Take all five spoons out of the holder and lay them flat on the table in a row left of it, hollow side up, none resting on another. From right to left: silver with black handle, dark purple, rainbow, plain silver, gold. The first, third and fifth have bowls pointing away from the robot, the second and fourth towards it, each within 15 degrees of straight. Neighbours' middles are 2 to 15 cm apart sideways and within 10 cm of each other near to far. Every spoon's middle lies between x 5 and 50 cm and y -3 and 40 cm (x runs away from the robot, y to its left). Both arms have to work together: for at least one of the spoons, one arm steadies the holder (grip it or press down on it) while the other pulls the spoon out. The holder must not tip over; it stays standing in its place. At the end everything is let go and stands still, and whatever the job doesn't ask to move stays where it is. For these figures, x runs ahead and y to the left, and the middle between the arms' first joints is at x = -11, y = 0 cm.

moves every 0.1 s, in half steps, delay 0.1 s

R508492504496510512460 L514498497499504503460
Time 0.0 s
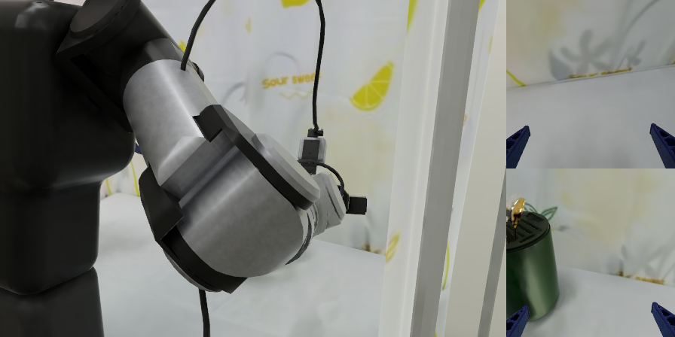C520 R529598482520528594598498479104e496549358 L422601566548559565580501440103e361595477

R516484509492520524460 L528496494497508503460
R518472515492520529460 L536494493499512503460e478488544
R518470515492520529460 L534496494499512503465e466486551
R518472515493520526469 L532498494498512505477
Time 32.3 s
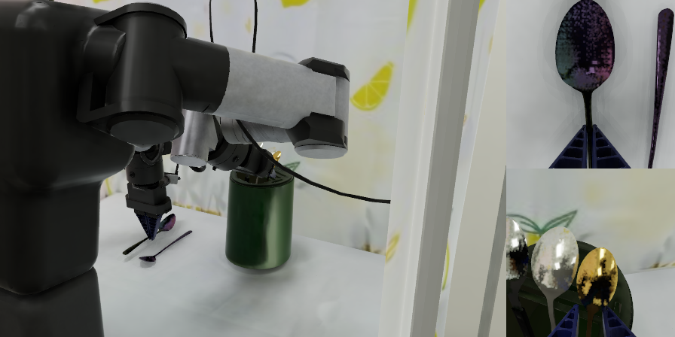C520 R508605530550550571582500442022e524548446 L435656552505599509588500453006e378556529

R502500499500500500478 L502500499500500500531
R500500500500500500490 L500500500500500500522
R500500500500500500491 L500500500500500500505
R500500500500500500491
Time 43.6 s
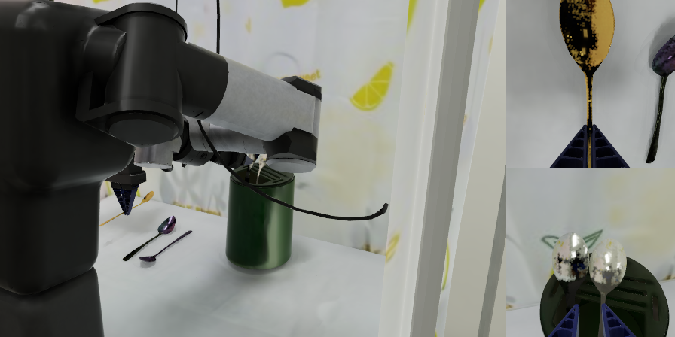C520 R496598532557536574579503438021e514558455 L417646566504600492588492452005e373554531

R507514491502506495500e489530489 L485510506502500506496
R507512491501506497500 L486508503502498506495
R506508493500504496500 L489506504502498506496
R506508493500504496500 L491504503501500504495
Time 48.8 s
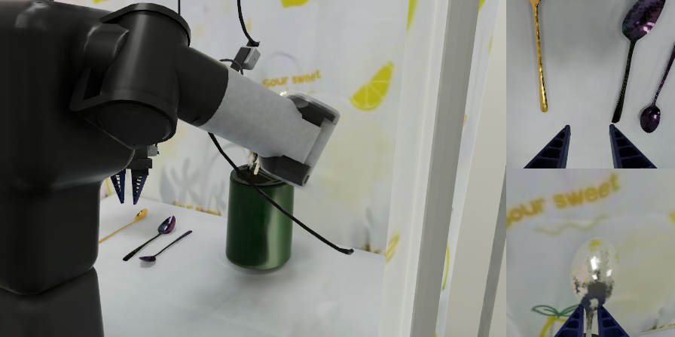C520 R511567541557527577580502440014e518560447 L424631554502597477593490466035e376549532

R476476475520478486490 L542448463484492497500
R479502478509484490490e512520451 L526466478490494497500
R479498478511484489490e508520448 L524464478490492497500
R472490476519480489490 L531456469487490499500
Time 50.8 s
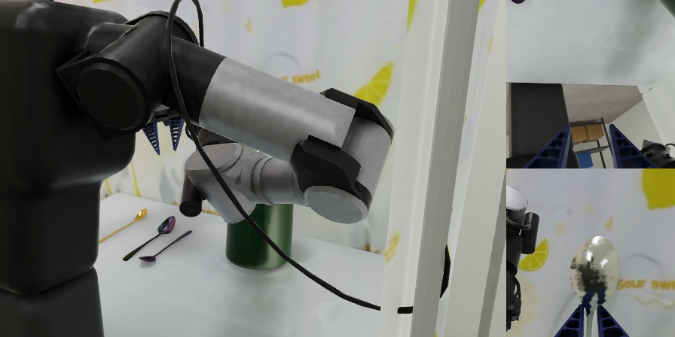C520 R483557518492464593598482501013e529554406 L453589526520577439597476501035e389535533

R477508479508484488490 L525460482490494497500
R464504471515476488490 L530450478487490499500
R477508479509484490490 L526460484490494497500
R477506479509484490490 L526460484490494497500e510478498
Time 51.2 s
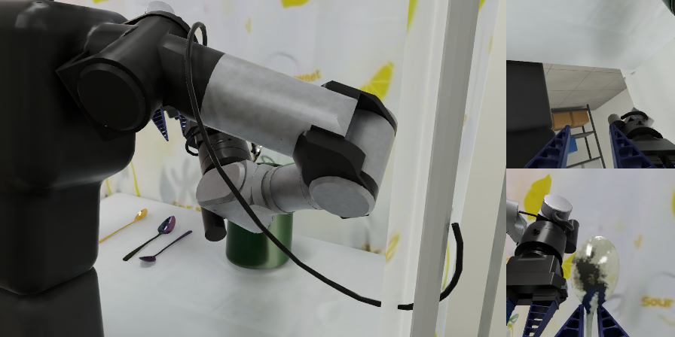C520 R477558513478458588596474512013e529552405 L459581523524572435596474508035e391533532

R463502469514478486490 L532450477487490499500e510474498
R475506479508484488490 L521464488492492501500
R475506479509484490490 L521466488491494499500
R469502473513480489490 L526458484489492500500
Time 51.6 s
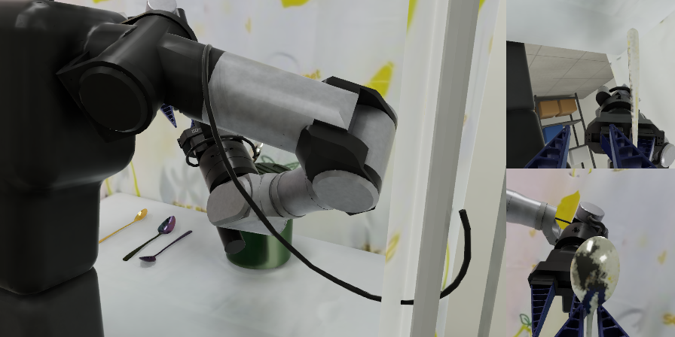C520 R470558507462453580591465523013e530551406 L464572519529566430596475515035e393530532

R473506478509482490490 L526458484490494497500
R488504490505492496490 L519490482495496498500
Re496506495 L513512478
L507520478
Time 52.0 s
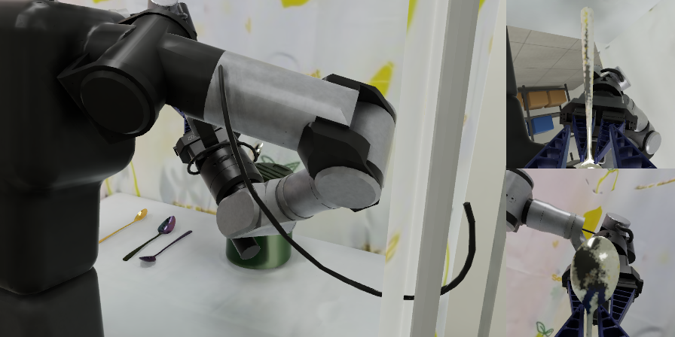C520 R467559505454451575588461528013e530551407 L468569515532562429595474520035e394529532

L504516483
L504514488e496494501
L503512490e496492501
L502512493
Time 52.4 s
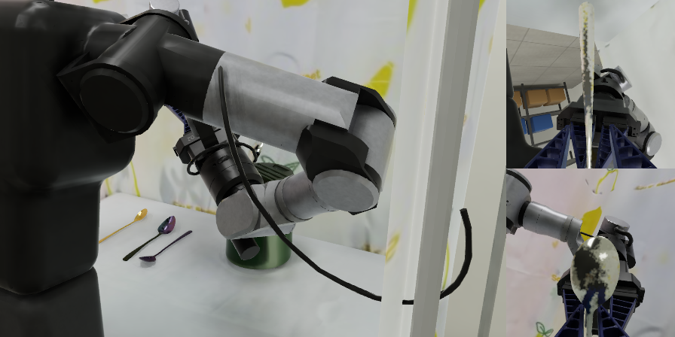C520 R467559505455451575588461528013e530551407 L470571512532562428595474520035e392531532

L504510492
L502512493
L502512493
L500508496
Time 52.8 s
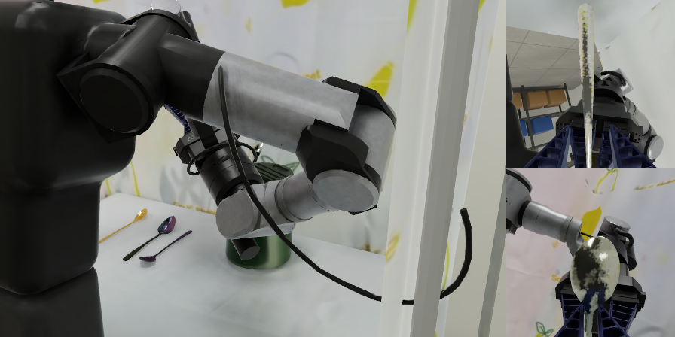C520 R467559505455451575588461528013e530551407 L470572510532562428595474519035e392531532

L499506498
L499506498
L498504501
L498504501
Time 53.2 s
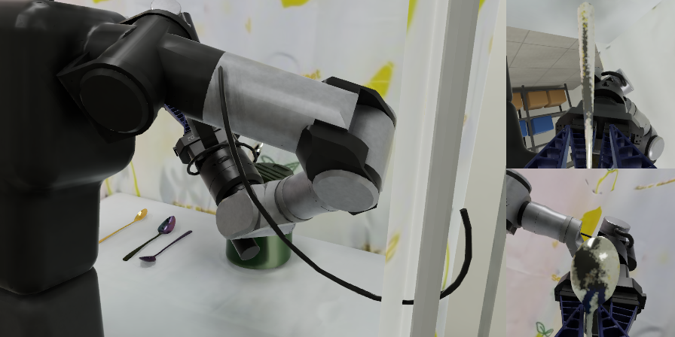C520 R467559505455451575588461528013e530551407 L470573510532562428595474519035e392531532

L498504501
hold
hold
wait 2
L500502500500500500465
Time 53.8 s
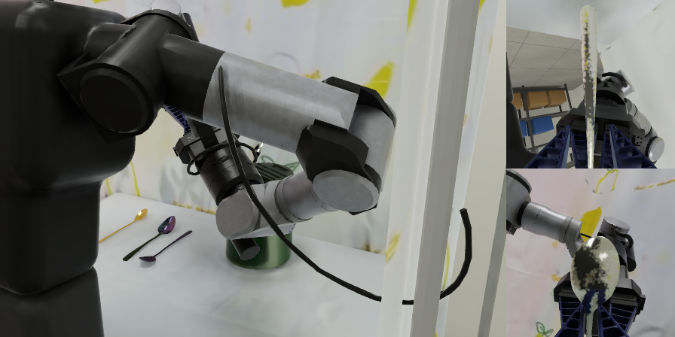C520 R467559505455451575588461528013e530551407 L470573510532562428595474519035e392531532

L501502497500500500465
L501502497500500500479
L500500500500500500495
L500500500500500500495
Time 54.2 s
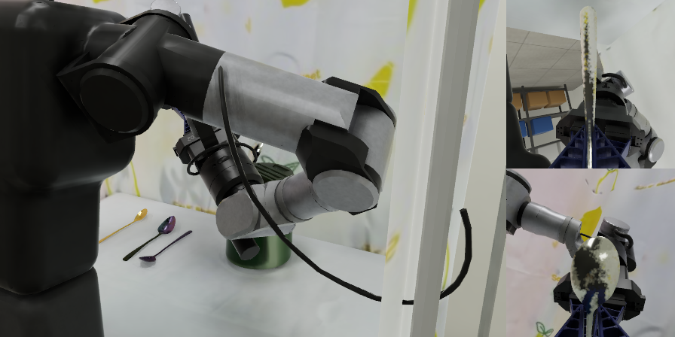C520 R467559505455451575588461528013e530551407 L470573510532562429595474520006e392531532

L500500500500500500495
R501500497500500500514
R503502497500500500513
R517518477500502500510 L487494518503502501495
R531534457 L475488537
R522532468496502500500 L486488531
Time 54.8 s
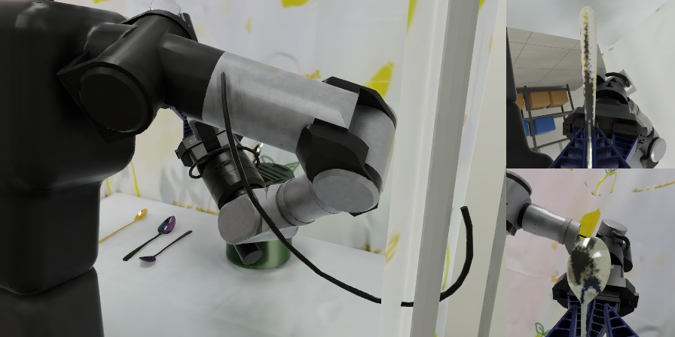C520 R470561500455451574588461527025e530551405 L468573513530563429595475518006e392531532

R518528497487510505500 L483516528509504501495
R518528515483518511500 L473540531517510500495
R517528522479522512500 L469554537520510501495
R513526529480524514500 L468556535520508503495
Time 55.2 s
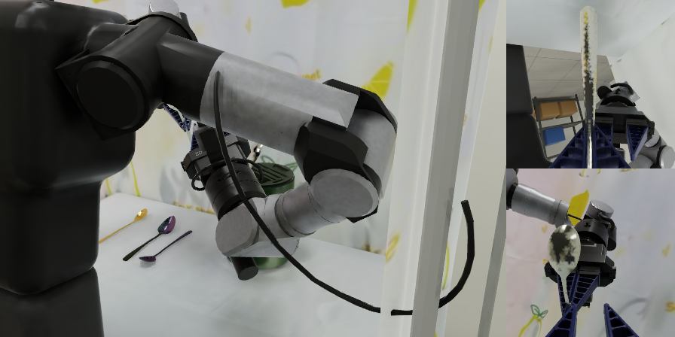C520 R474568502467458584593468520025e529552402 L463579519527570434596473510006e392530532

R507514519486514509500 L479538523511506502495
R507514519486514509500 L478536521513508501495
R514522527481520511500 L473550529518508502495e491496503
R504516518487514511500 L478538521513506501495
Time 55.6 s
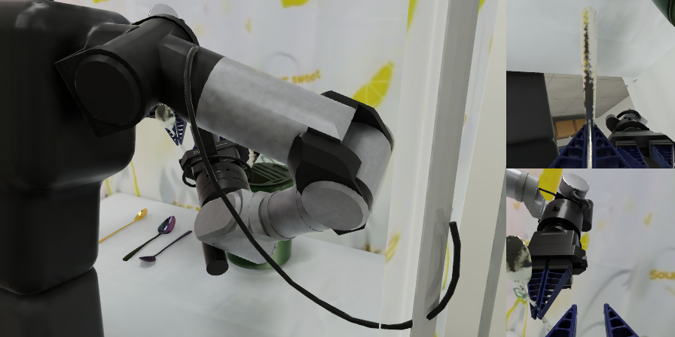C520 R477572508483468593597478510025e526557400 L457590525522578442597475502006e390531533

R505514519486514509500 L478536521513508501495
R512522527481522511500 L476544528518510502495
R505512519487514511500 L479536523511506502495
R504514518487514511500 L478538521511508502495
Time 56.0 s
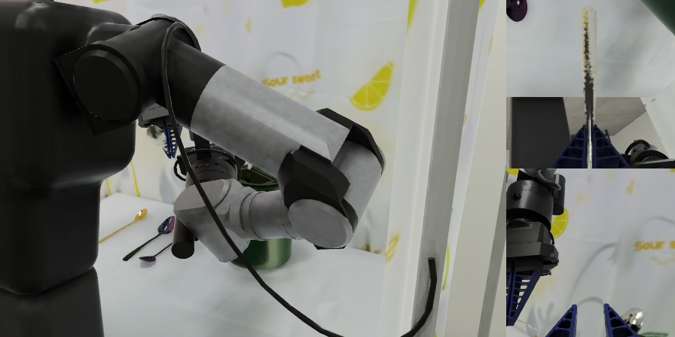C520 R479576512495476597599485501025e523562400 L453597529518583448597476495006e388531534

R514522525481520511500 L473550529518510502495
R507512519489514511500 L478538521513506501495
R508510521488516509500e477534507 L480536520513506501495
R514524527481522511500 L474548529518510502495
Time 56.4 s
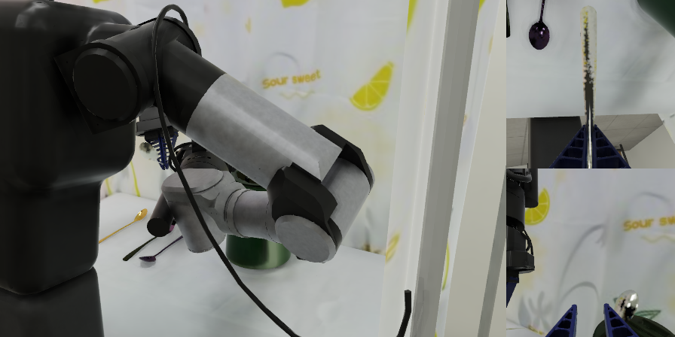C520 R482581517512490599599492488025e519569403 L448607536514590458597478485006e386532534

R507510519489514511500 L477538519511508502495
R508512521488514509500 L478538521511506500495
R514522527481522511500 L473548531517510500495
R506508521489516511500 L475540520513508501495
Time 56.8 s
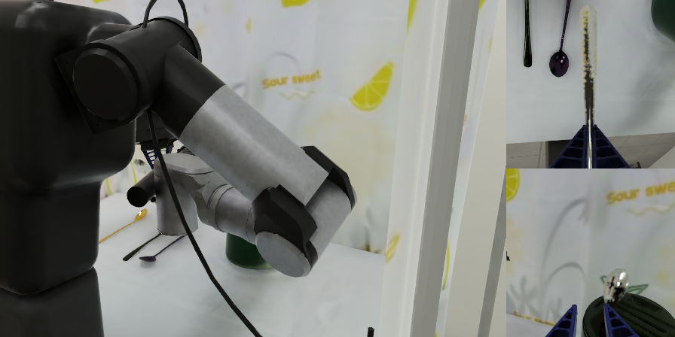C520 R484585521524502597597496477025e514575407 L443615541511593466596481478006e383534534

R508510521489514511500 L479538518513508501495
R514522525481520511500 L474548529518508502495
R508510522488516507500 L476538522511506502495
R508512522488516509500 L477536519511508502495
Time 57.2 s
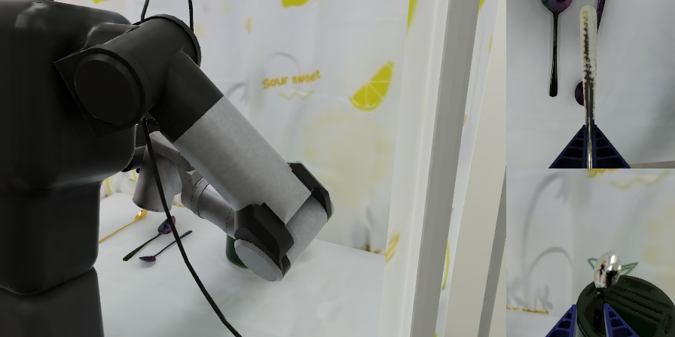C520 R485588526534512593594500466025e508581416 L439623545508596475595484472006e380536535

R514526527481520511500 L474548529518510502495
R508512522488514509500 L477538519511508502495
R512512521488516507500e462518540 L477538519511508502495
R515524524481522511500e447520554 L475548531518508502495
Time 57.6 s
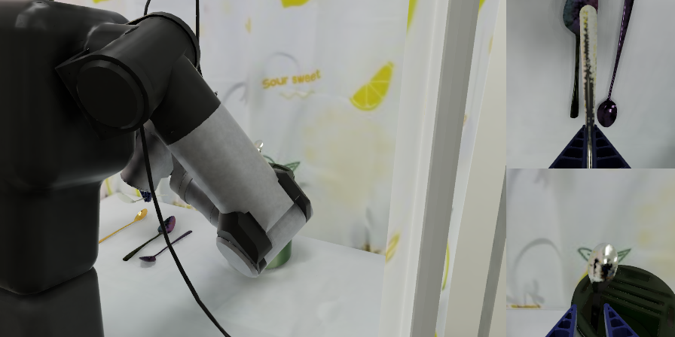C520 R488592530544526586589501454025e501585425 L435631551506599485593489465006e378538535

R510514522488516509500 L475538520511506502495e482522498
R510512520489514506500 L478534517511506500495e484522497
R511520519484516508500 L482536522513508500495
R510514522486516509500 L479538518513508501495
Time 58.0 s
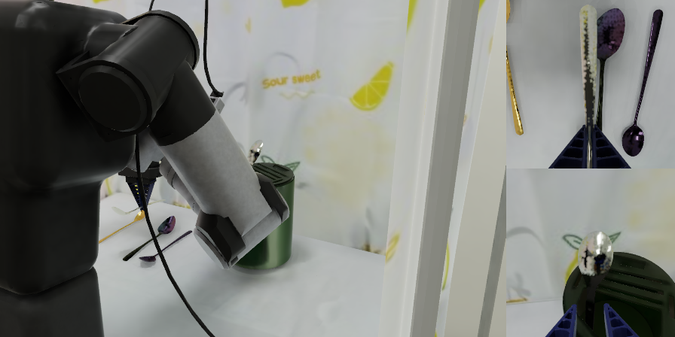C520 R490596535552539576582502442025e492587435 L429641556505600496591494458006e376541535

R509508512493510505500 L489522511507504502495
R506508511493508503500 L490516508504502500495
R506510511491508503500 L490518512506504500495
R504506511493508505500 L487520511507504502495
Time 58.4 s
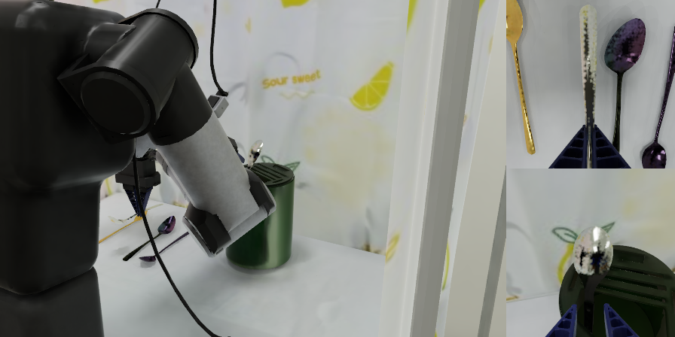C520 R491598537555544571578501438025e489586441 L427644558504600500590496456006e375543534

R505508507495506504500 L490516508505502502495
R503506507496504501500 L495512504504502500495
R504506505496504501500 L495510504
R502504506496504501500 L493510505502502499495
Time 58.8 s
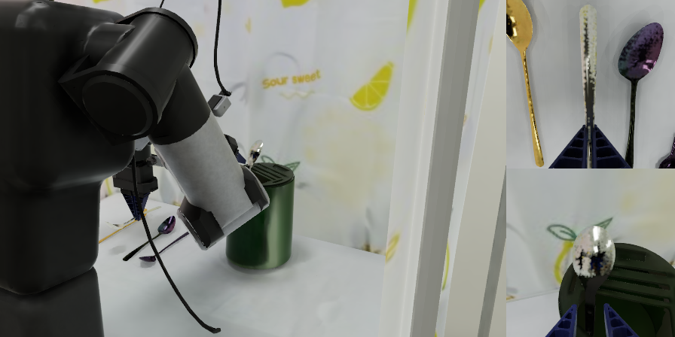C520 R492600538557548567576501435025e486586444 L426647560504600504589498454006e374544534

R504504505496504501500 L493510509504502500495
R502504506496504501500 L493510509
R501504504 L497506503
hold
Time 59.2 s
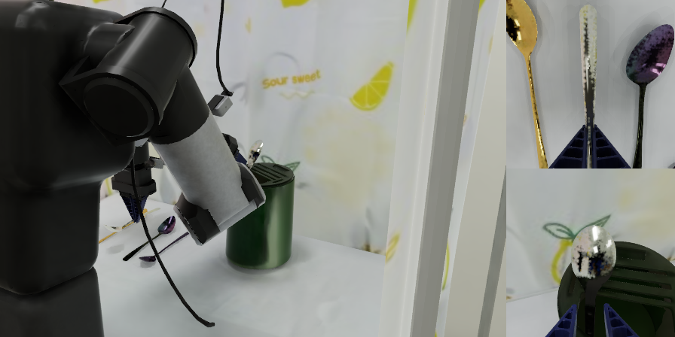C520 R492600539558550565574500433025e485585446 L425649561503600505589499454006e374544534

hold
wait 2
R510508509498502501500 L501512502
R517514517 L500522500
R520514518 L497524499
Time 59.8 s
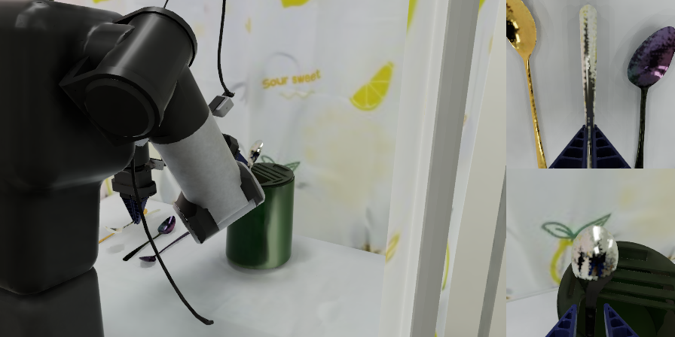C520 R494602541558550564574500432025e485585447 L425651561504600505589499454006e374546534

R516514513 L498518501
R515510511 L501514502
R512508508e519488510 L500512500
R511506507500502500500e521486511 L498510501
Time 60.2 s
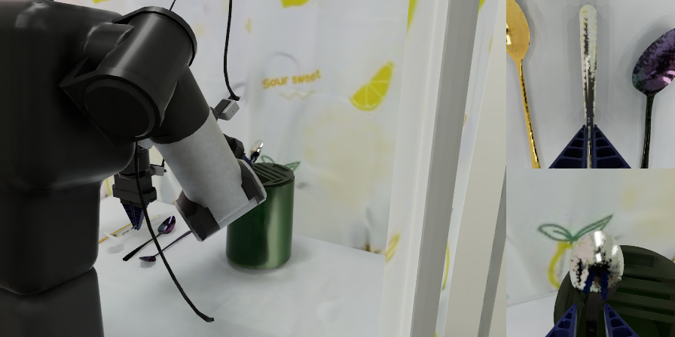C520 R496604544558551564574501432025e486584448 L425654561503600505589499454006e376548533

R511506507 L498508501
R509506507 L500508500
R509506507 L500510500
R508504504 L500508500
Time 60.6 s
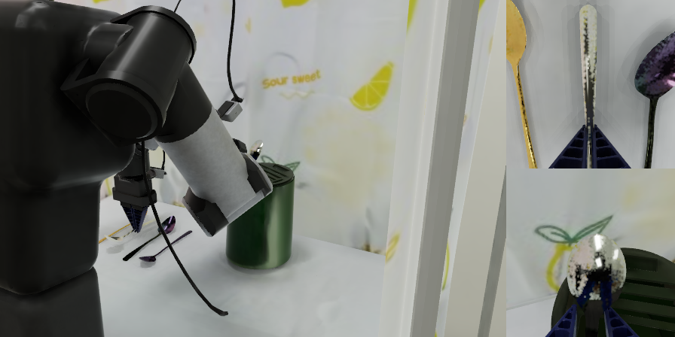C520 R498605545559551563573500432025e489582449 L425656561503600505589499454006e376549532

R504502500e512492504
Re512492504
hold
hold
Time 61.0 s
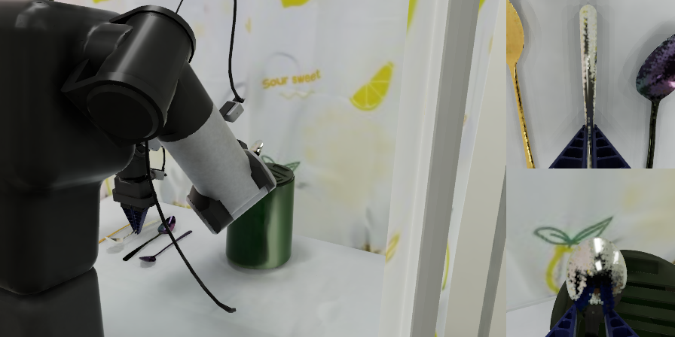C520 R498605545559551563573501432025e490582450 L425656561503600505589499454006e377549532

hold
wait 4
R500500500500502500475 L500500500502502499531
R500500500500502500475 L500500500502502499531
R499498503500500500483 L499498498500500500522
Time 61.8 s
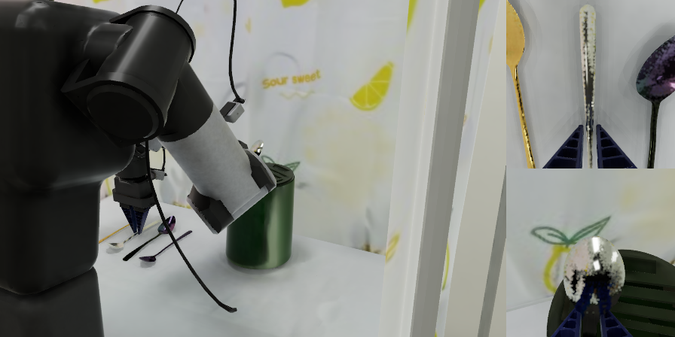C520 R498606545559551563573500431018e490581450 L425656561504600506588500453031e376549532

R499498503502500499483 L500498500500500500505
R498500501502500499483
hold
hold
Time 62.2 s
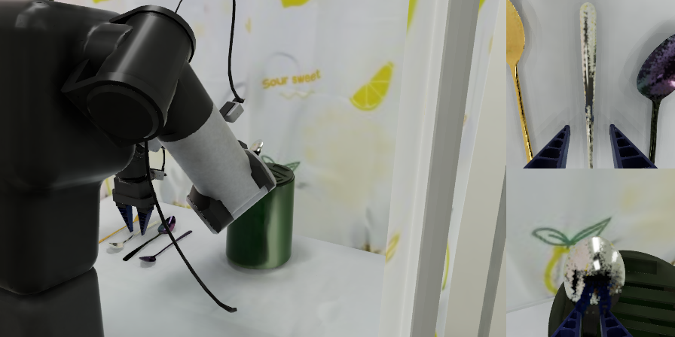C520 R498605545559550563573500431018e490581450 L425656561503600506588500453036e376549532

L500488500
L500476500
R508462505 L501454502
R515424511500498500490 L503436501
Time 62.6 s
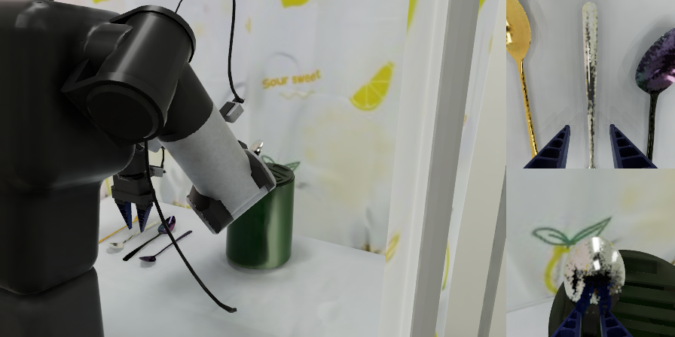C520 R498604545559551562573499431018e491580450 L424652561503600506588500453036e374546533

R520408518505490502490 L526442497497504493500
R518420515506482504490 L549456488493510488500
R519424510508480504490 L553464487491512486500
R518422513508478504490 L552462491490512485500
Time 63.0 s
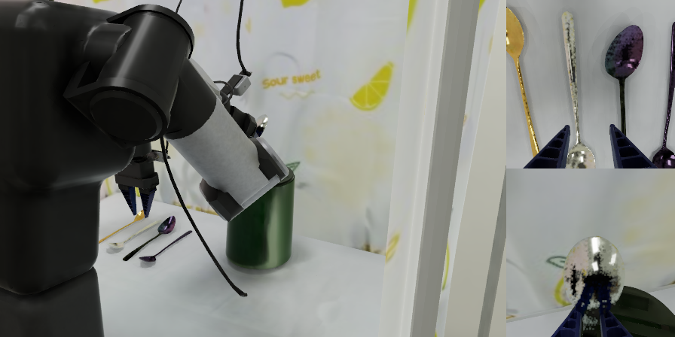C520 R501588548550550570580503440018e497576452 L431642559510600501585492448036e373542535

R516424513508478504490 L548462493493510486500
R518422513510478505490 L550462492493510486500
R513452506507488502490 L532478494495506491500e504508499
R513448500507484506490 L538470492493508488500e506508498
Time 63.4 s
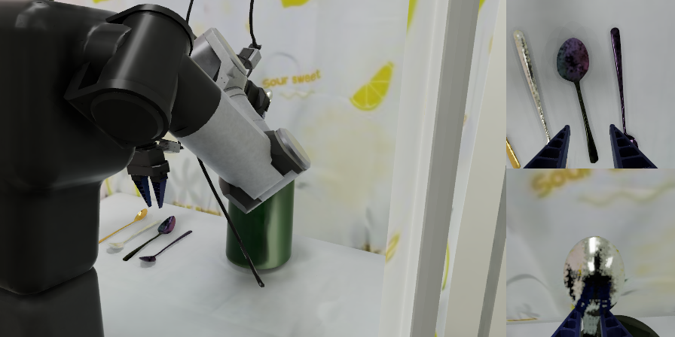C520 R504575550539548579588508452018e505572450 L440635557518598495580482443036e375541535

R503434497509472512490 L555456482489514481500
R507436485513478517490 L563446481488516479500
R496466472512482521490 L556446483489514481500
R495484476507488514490e519504461 L537464490491508486500
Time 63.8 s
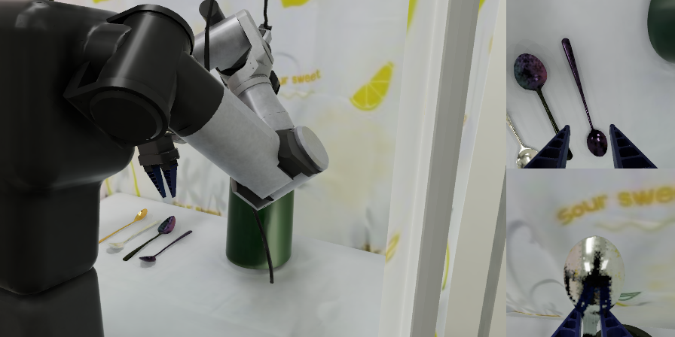C520 R502565548517546587593522470018e510571444 L450626553530594484570467437036e377541534

R495484474508486516490e519504459 L536462489493510486500
R484480470510480522490 L542452480489514483500
R499486475506490515490 L533460486493510486500
R497486475507488514490 L529460487493508486500
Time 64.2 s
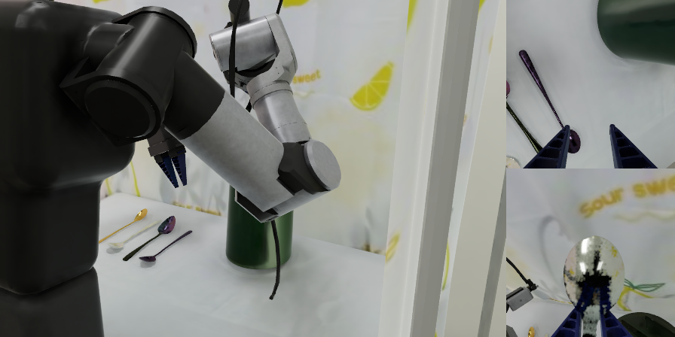C520 R500563543503543590592534481018e513573435 L457618550538589475561456434036e380541534

R485482471510480522490 L535450479489514483500
R498488477507490514490 L527462486491510488500
R498488477507490514490 L524460485491510488500
R484484470510480522490 L528448477489514483500
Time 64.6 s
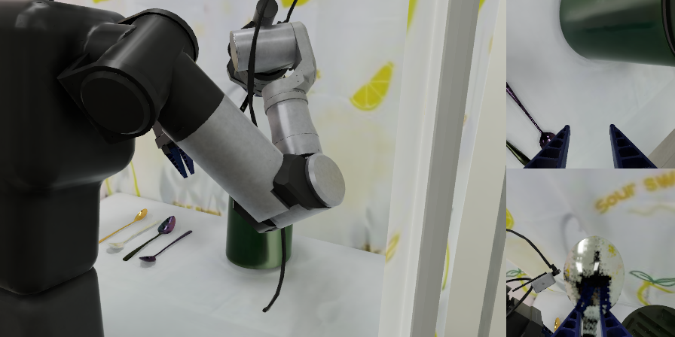C520 R496560538486537592588547495018e513575428 L462610545543583466550446432036e382540534

R499490479507488514490 L524460485493508486500
R499492481507490514490 L519460482493508486500
R483486472510482522490 L521446471489514483500
R495492481506490515490 L516462481491510488500e511508496
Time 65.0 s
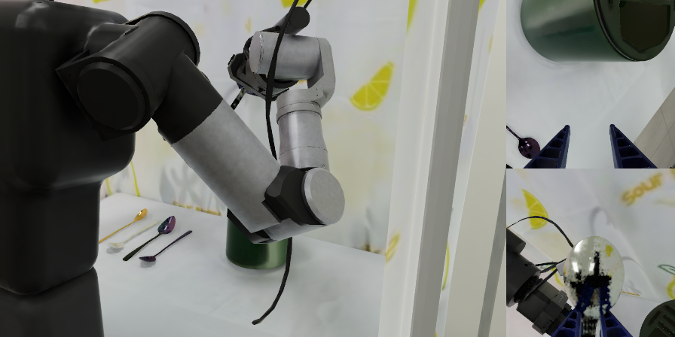C520 R493557533469528591581558509018e512577422 L467600540549575456537436432036e384540534

R496492482507490514490 L515460482493510488500e509508497
R483486472512480521490 L515446471487514481500
R495494481506488517490 L511460479491510486500
R496494482506490517490 L509460479493508488500
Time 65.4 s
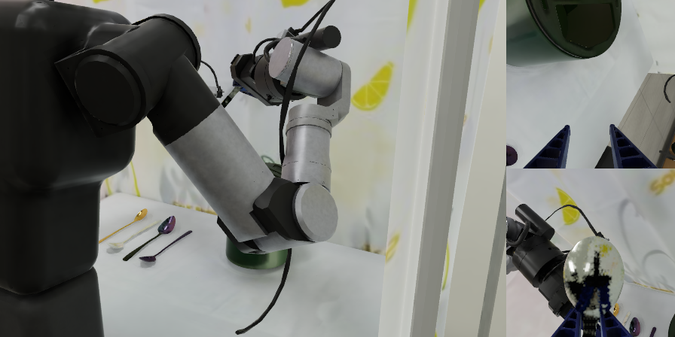C520 R491555528458519589572566520018e509580418 L469592536552568448525429434036e385540533

R483488477512482521490 L508444469489514483500
R492496484508488516490 L506456476491510486500
R492496484507488514490 L504458477491508486500
R482492475511482519490 L500444466489514483500
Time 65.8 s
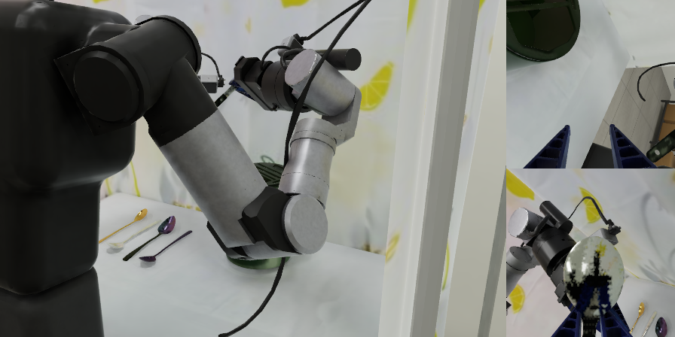C520 R487553524447506584561572533018e506583417 L471583530554558439513423437036e386540533

R491496482506488517490 L499458475493512488500
R492498484506488517490 L497458475493510488500
R483492478511484519490 L496442465489514483500
R489498483508488516490 L496454472491510486500
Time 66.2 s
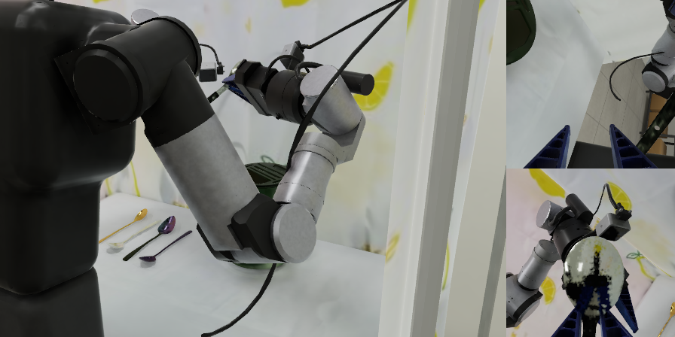C520 R484552520437492578546577545018e502585418 L470572524553548431498419442036e385540533

R489496483510486515490 L494458472491510486500
R483494478513484519490 L489446466490514485500
R487496483508488516490 L491454471493512486500
R487498483508486516490e493504503 L491454471493510486500
